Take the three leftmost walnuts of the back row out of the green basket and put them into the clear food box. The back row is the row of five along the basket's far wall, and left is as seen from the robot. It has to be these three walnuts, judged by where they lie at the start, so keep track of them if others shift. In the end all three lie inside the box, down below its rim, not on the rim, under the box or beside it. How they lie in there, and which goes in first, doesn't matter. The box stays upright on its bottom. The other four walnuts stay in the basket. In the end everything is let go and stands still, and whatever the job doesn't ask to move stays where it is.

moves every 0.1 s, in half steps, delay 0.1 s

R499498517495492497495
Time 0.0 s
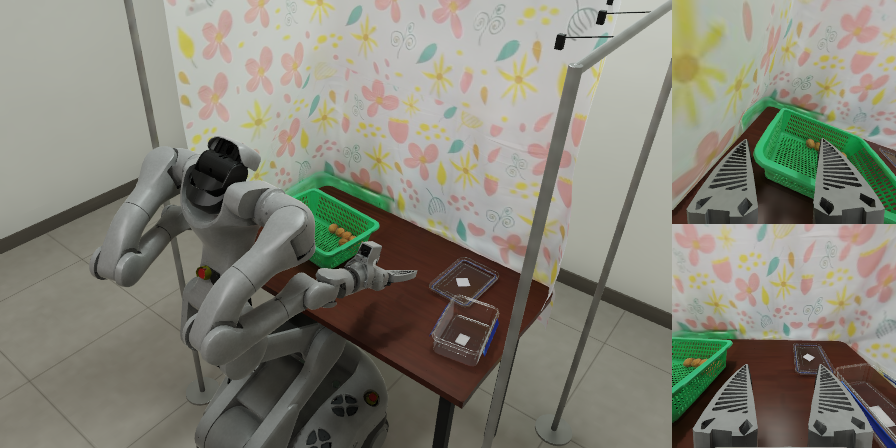C534 R546767594558536573578501438119e428726484 L446769676555542572583471453119e356724542

R497494534489484491495
R498486551484476484486
R496484561480470483490
R496482566482468481486
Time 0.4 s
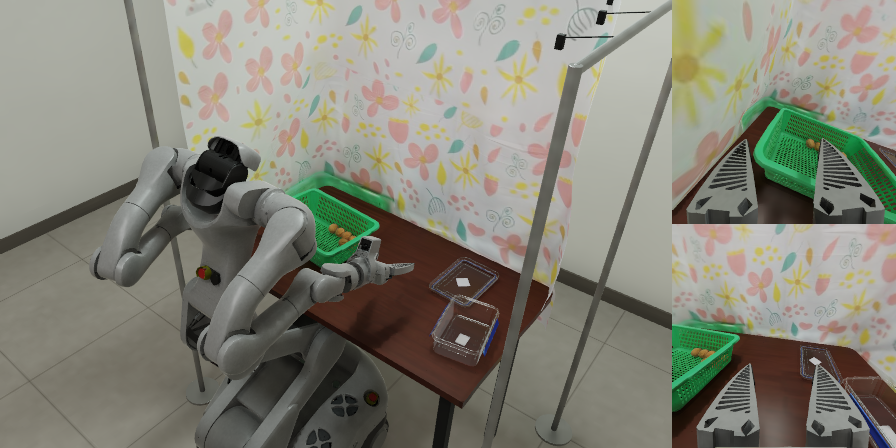C534 R545767601551540576585491448106e438734482 L446769676555542572583471453119e356724542

R498480567482468481491
R500482565480468480486
R500478565481468477492
R497478562481468477488
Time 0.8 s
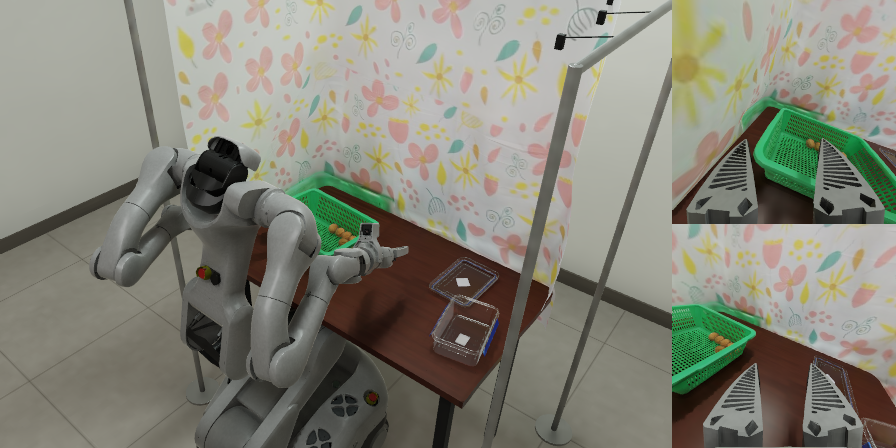C534 R543766613538546581592475470087e463749483 L446769676555542572583471453119e356724542

R496480561482468479493
R490482560484468477489
R488488557482468479494
R485490554482468479491
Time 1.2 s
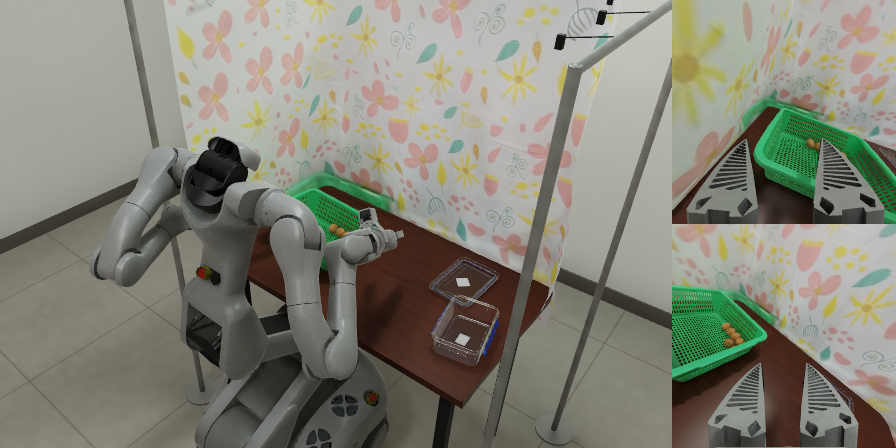C534 R541763624527551581592460495073e493755489 L446769676555542572583471453119e356724542

R488488552484468477494
R486488548485468476492
R486490546485470476495
R482490544485468476494
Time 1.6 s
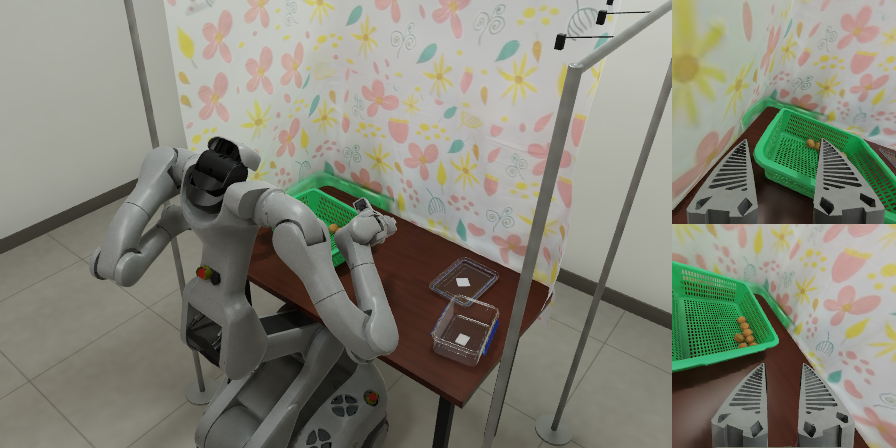C534 R537763634517558580583449520062e517749496 L446769676555542572583471453119e356724542

R486486543485468476500
R485486541487468475495
R485484541488470473500
R484484543488470473500
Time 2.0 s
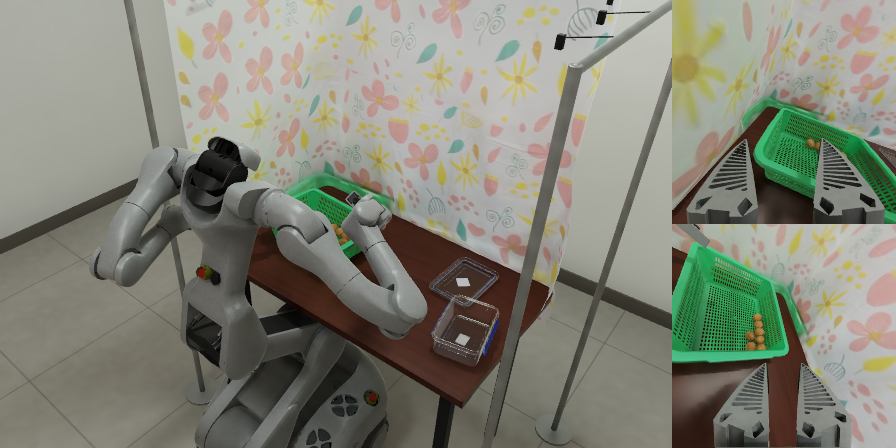C534 R532764641508565575568441544056e535739505 L446769676555542572583471453119e356724542

R490474545491470474500
R491470549491470474495
R486474548491470474495
R483468554491470474500
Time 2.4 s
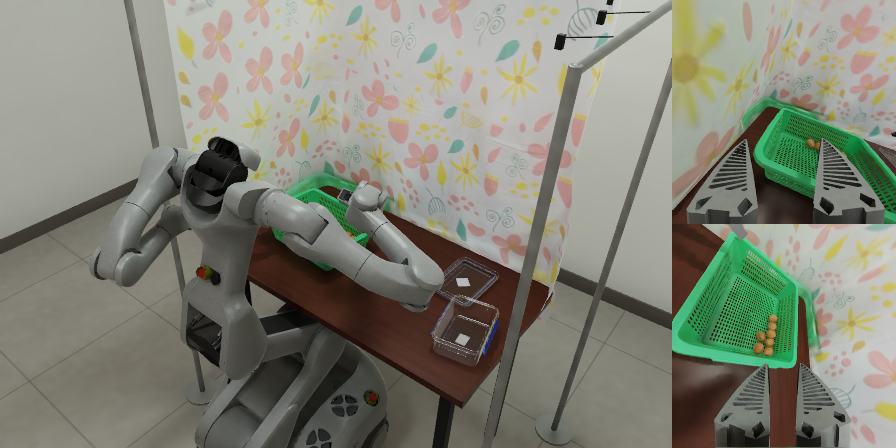C534 R526765648502572569547438563052e547729516 L446769676555542572583471453119e356724542

R475472555489468475500
R469472557491468476500
R467478554489468478500
R462484551486468478500
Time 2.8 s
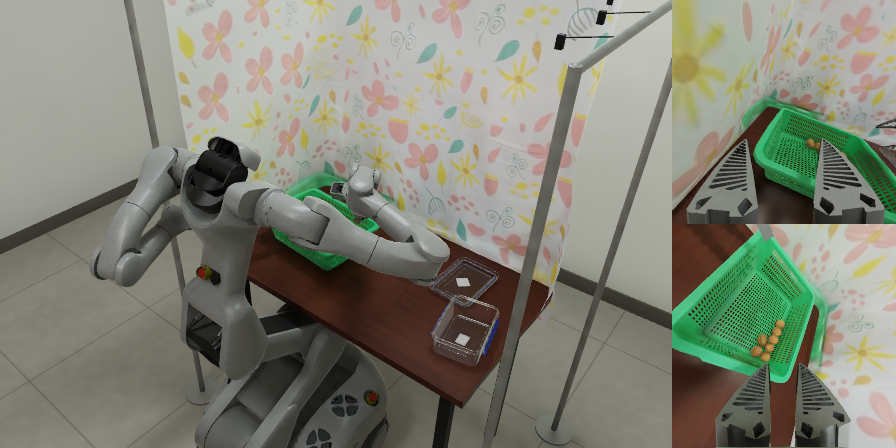C534 R520764656500579562522440577050e552724533 L446769676555542572583471453119e356724542

R460486552486470478500e515440602
R456488553486470478500e512430605
R461478556488470476500
R456484553485468476500
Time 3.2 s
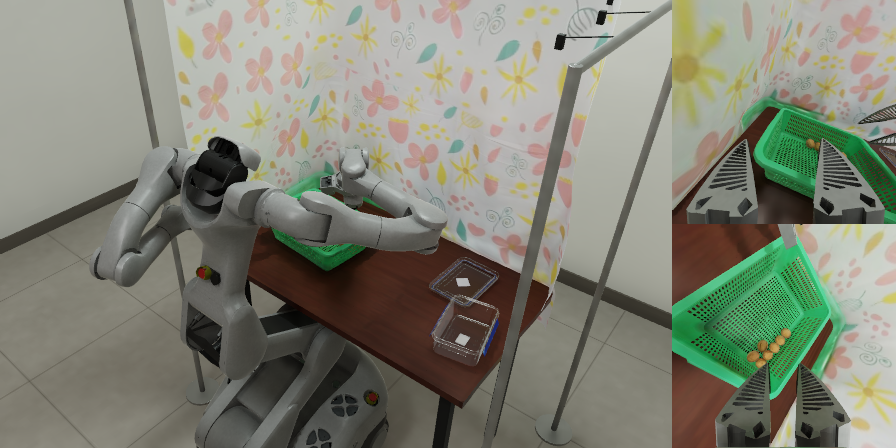C534 R512765664500586552497448586050e554715552 L446769676555542572583471453119e356724542

R450492550484468477500
R450496550484468477500e476426599
R450498547484468477500e469418594
R457492552486468478500
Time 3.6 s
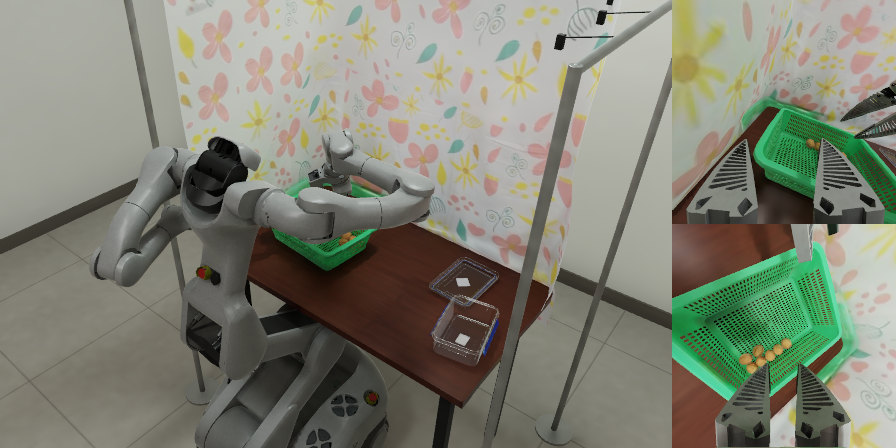C534 R503766673503592540472462588050e549705571 L446769676555542572583471453119e356724542

R457502549485468479500
R461524538480468480500e442448577
R467532535479468481500e435448572
R480536538482470481500
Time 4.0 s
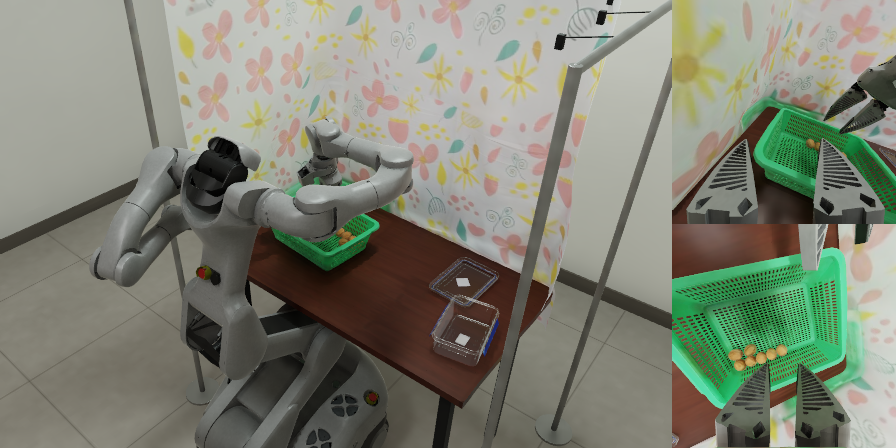C534 R496769681509595529449479583050e540695586 L446769676555542572583471453119e356724542

R486550533483470483500
R494560518484478487500
R499556511489486493500e462490527
R501548507492490496500e474482516
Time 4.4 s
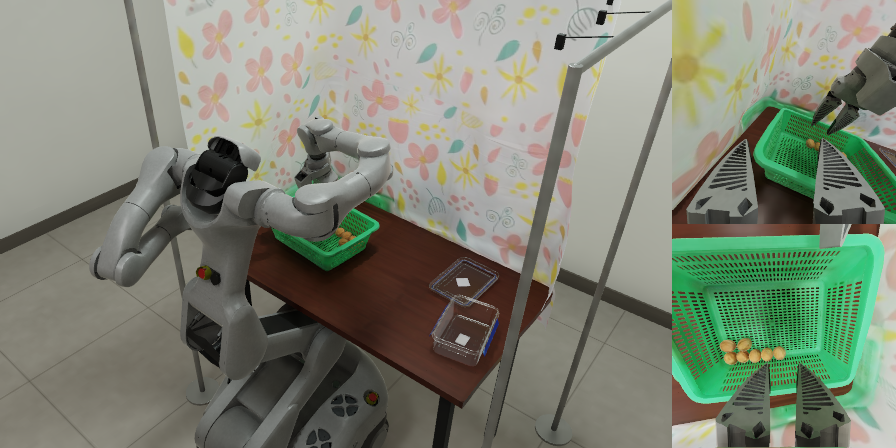C534 R495779686514597521434494575050e529693595 L446769676555542572583471453119e356724542

R503516510497494497500
R501512507
R501520504
R503524503e492480506
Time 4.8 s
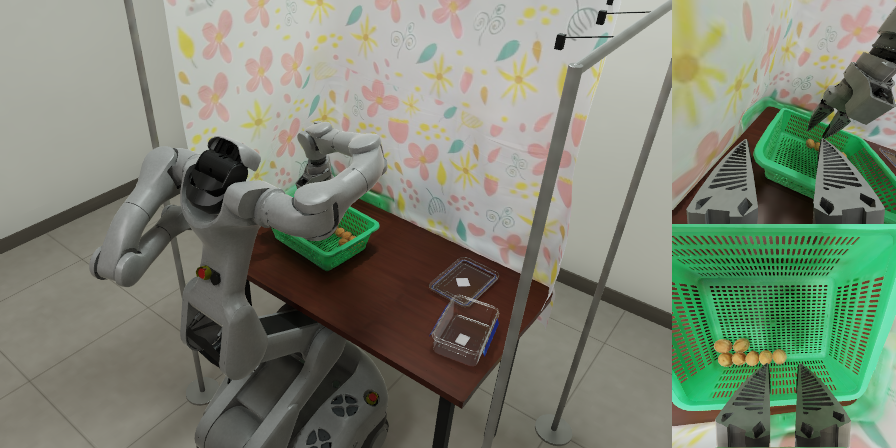C534 R496784688515597519432496573050e526691598 L446769676555542572583471453119e356724542

R501524502e492474506
R502506509
R502506506
R503510500
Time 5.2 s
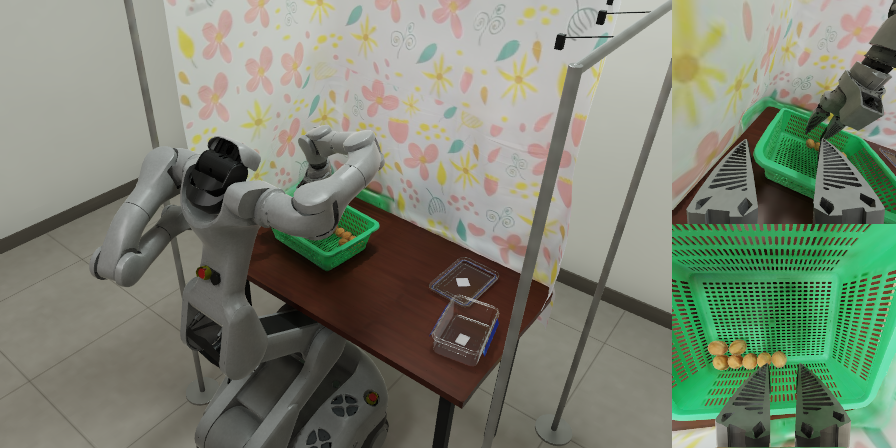C534 R496788688515597519432496573050e524689599 L446769676555542572583471453119e356724542

R502514499e494488502
R500516500e493488504
R501504504
hold
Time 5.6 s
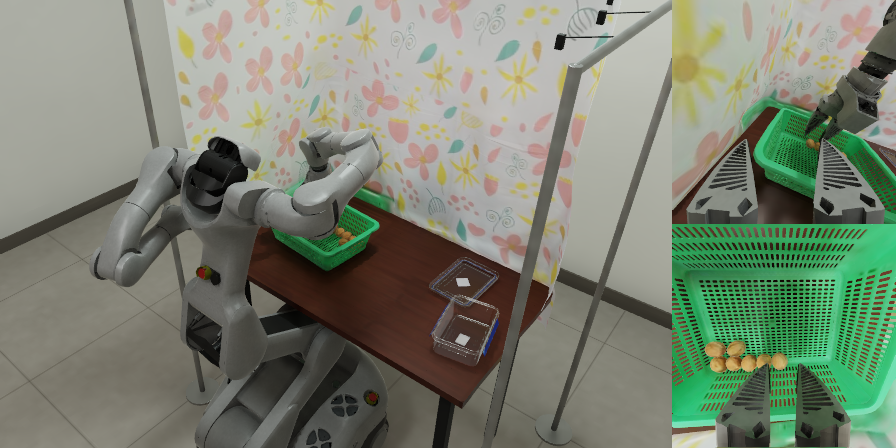C534 R496790689515597519432496573050e524688599 L446769676555542572583471453119e356724542

hold
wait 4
R498504501
R498508504
R497512503
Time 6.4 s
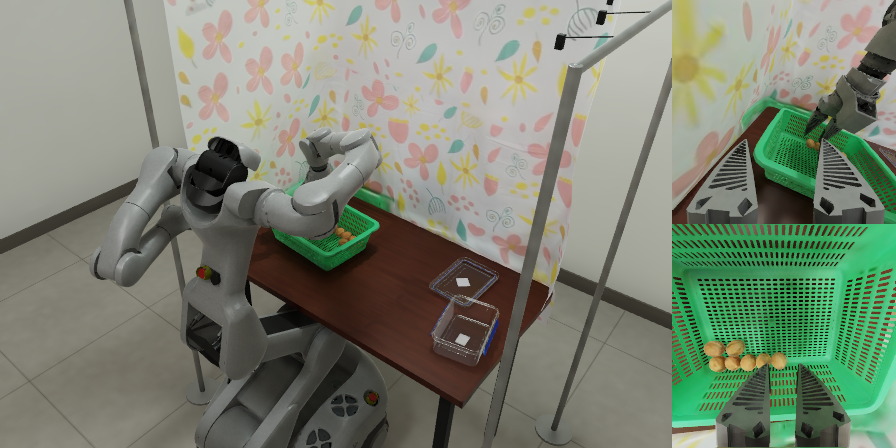C534 R497791689515597519432496573050e523688599 L446769676555542572583471453119e356724542

R497514500
R497514500
R500514500e494498502
R500516500e493498504
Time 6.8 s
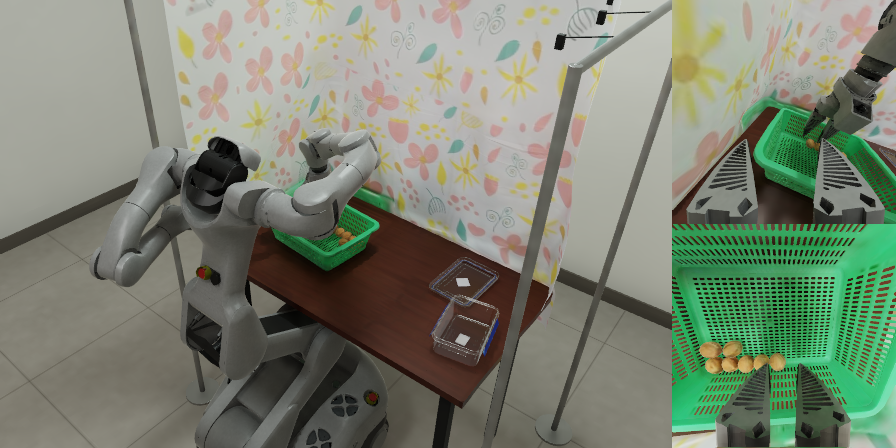C534 R496793689515597519432496573050e522689600 L446769676555542572583471453119e356724542

R498506504
R498506504
R498512501
R499516498
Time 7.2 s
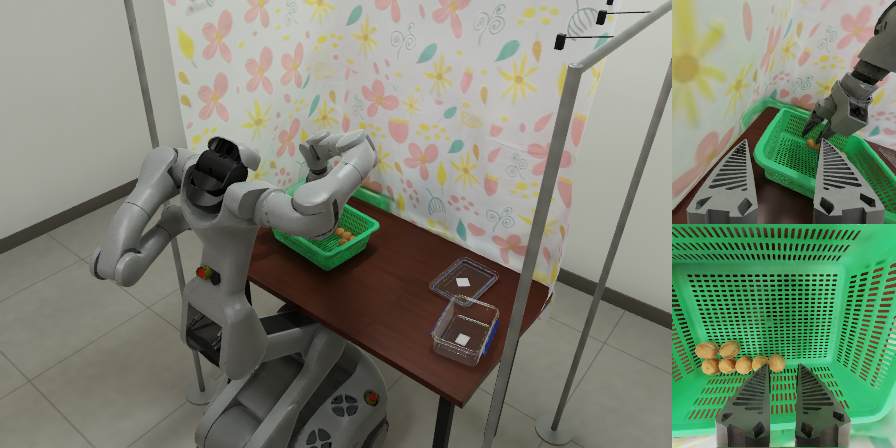C534 R496794690515597519432496573050e521689600 L446769676555542572583471453119e356724542

R500516500
R501516502
R501514502
R500514500
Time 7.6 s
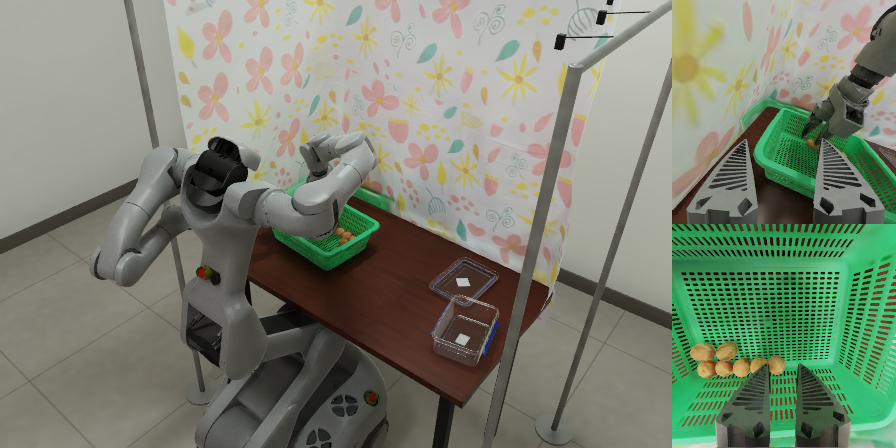C534 R496796691515597519432496573050e521690600 L446769676555542572583471453119e356724542

R500516503
R498518501
R500500500
R500500500
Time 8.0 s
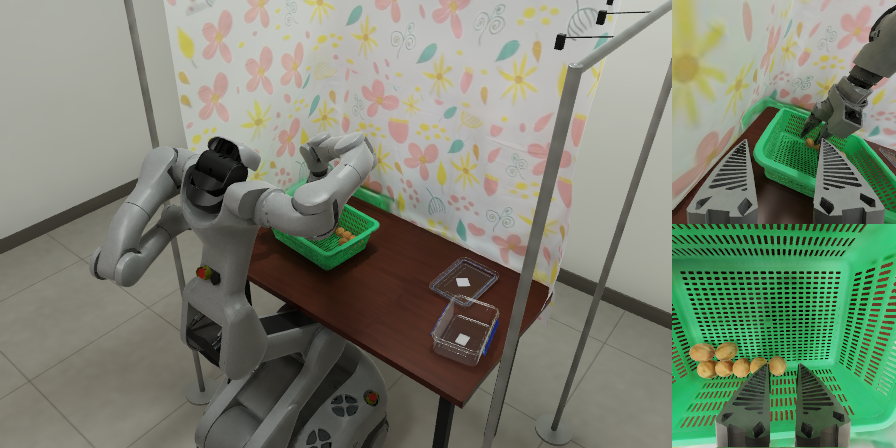C534 R497796691515597519432496573050e520691600 L446769676555542572583471453119e356724542

R497502497
R498502494
hold
hold
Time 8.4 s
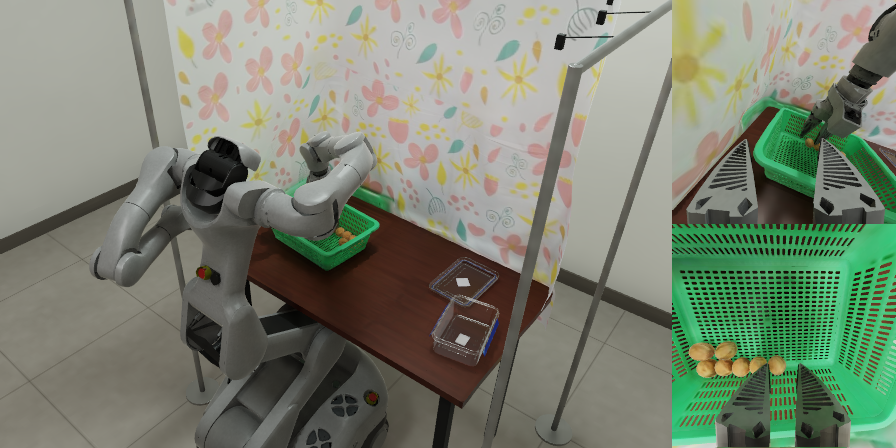C534 R496796691515597519431496573050e520691601 L446769676555542572583471453119e356724542

hold
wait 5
R497496500
R497492500
R497486500
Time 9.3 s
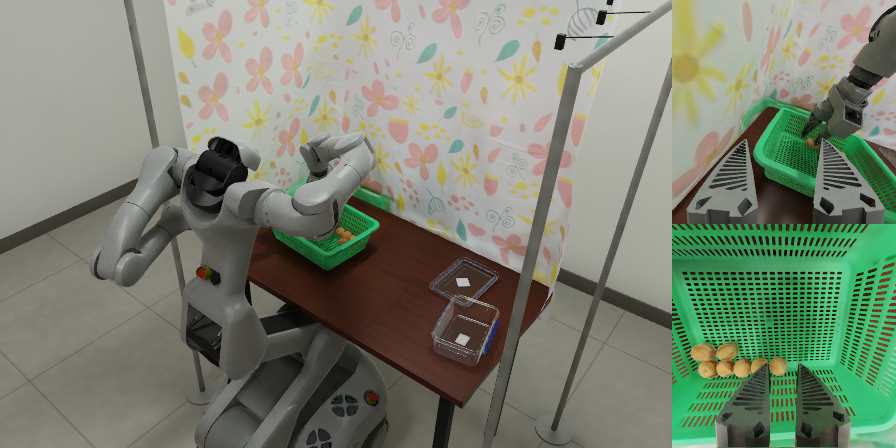C534 R497796690515597518431497573050e520691600 L446769676555542572583471453119e356724542

R498488501
R498496501
R498502501
R498506504
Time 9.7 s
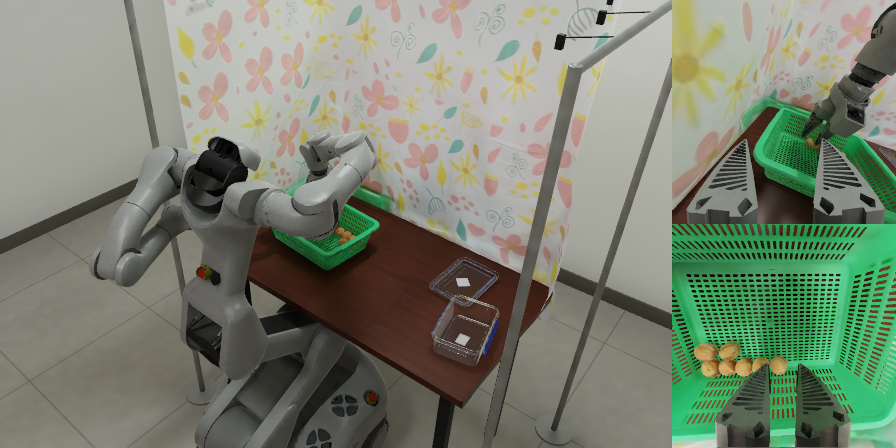C534 R497795690515597518432497573050e521690600 L446769676555542572583471453119e356724542

R498510504
R497510503
R500512503
R503514503
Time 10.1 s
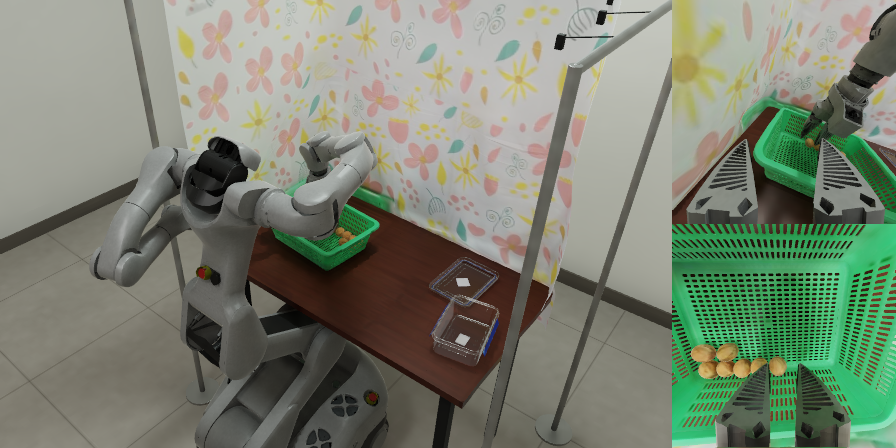C534 R496796691515597519432496573050e520691601 L446769676555542572583471453119e356724542

R501516502
R500514503
R500514503
R500516503
